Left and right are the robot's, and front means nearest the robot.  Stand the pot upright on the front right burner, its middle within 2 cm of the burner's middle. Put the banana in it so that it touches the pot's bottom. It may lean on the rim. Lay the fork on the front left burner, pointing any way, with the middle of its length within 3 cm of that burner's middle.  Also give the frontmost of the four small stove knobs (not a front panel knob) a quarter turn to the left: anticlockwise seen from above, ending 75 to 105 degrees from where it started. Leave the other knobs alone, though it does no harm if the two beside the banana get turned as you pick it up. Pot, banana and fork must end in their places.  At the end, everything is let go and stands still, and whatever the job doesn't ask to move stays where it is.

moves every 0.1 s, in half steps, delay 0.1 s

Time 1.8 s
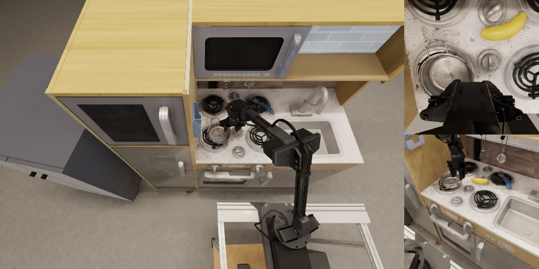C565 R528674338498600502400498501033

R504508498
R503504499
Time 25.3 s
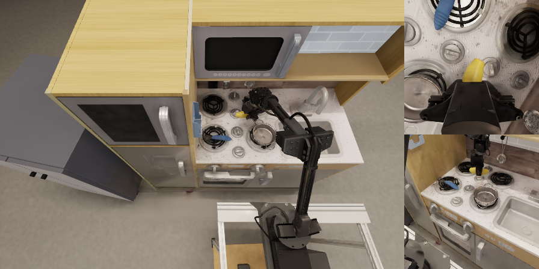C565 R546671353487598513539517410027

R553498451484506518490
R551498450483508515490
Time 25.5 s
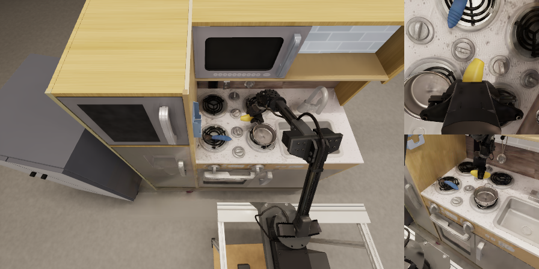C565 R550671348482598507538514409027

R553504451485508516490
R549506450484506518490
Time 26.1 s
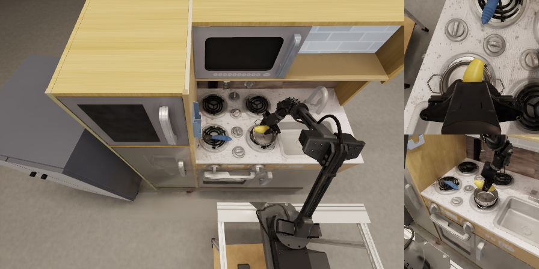C565 R561672336469595493534504406027

R511528490488502511490
R511530490489504510490
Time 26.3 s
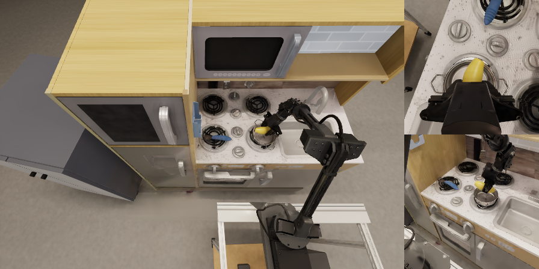C565 R562674335466594490534502406027

R508524495493504507490
R504522498497502505490
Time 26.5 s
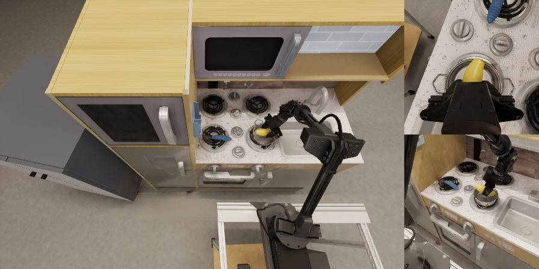C565 R563676334464592487533500405027

R500522500
R501522503
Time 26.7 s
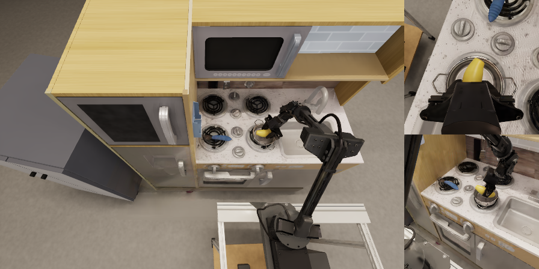C565 R563677334463592486533499405027

R501524503
R499518502
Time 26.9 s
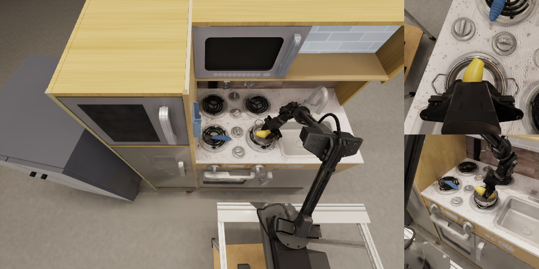C565 R563678334463592485533498406027

R502514501499502502514
R501508503502502501514
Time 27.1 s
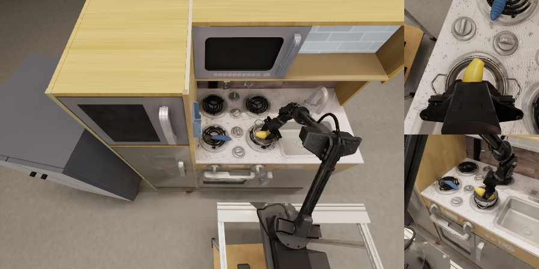C565 R563679333463591485533498406028

R501508503502502501511
R501508503
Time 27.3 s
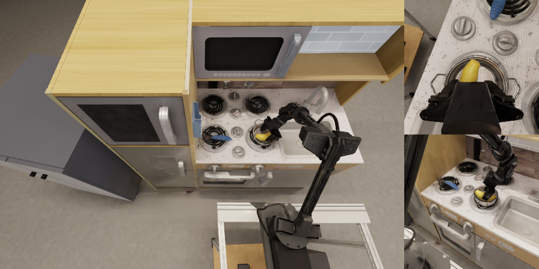C565 R563679334463592485533498406039

R501508503
R499506502
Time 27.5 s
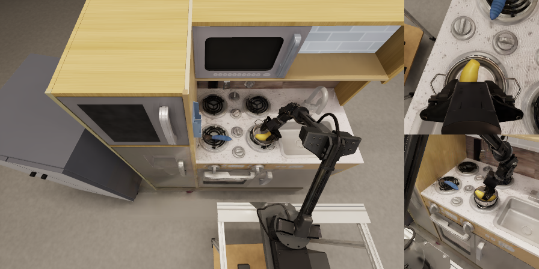C565 R563680334462591485533498406040

hold
hold
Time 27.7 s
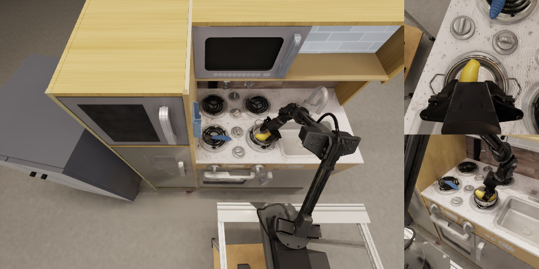C565 R563680334462591485533498405040

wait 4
R500476496
R503448492
R483448486503506488490
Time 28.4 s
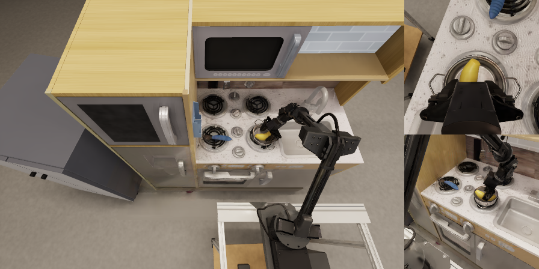C565 R563679334462591486533499405040

R465454485507510474490
R448478474507506471494
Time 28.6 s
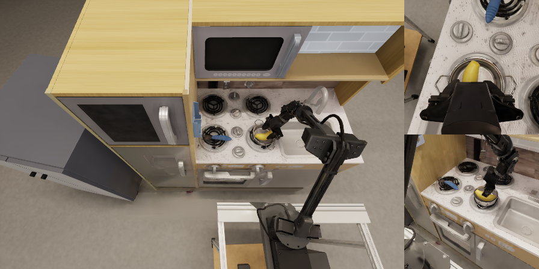C565 R563674333465593489526498403033

R425494466507500478500
R424502463505498482500
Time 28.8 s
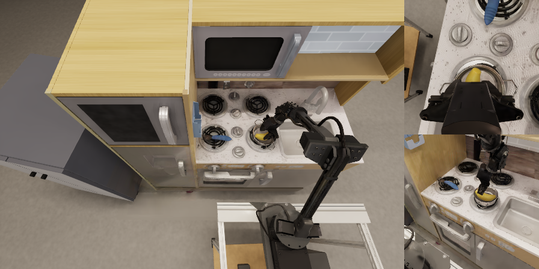C565 R558673331474596492521498402030

R427508462505496482500
R427516462505498482500
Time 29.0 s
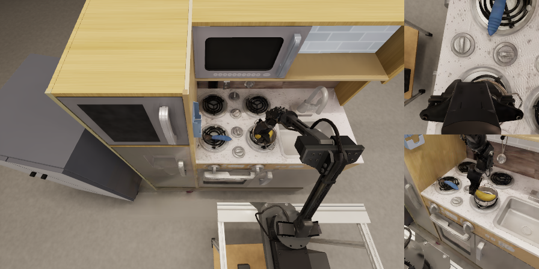C565 R552674328480598494518498402030

R429518459504496483500
R448508474502492489500
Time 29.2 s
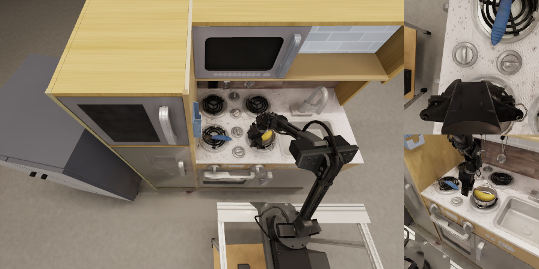C565 R546677324486599495516498401030

R463512481503496488500
R471520482505502484500
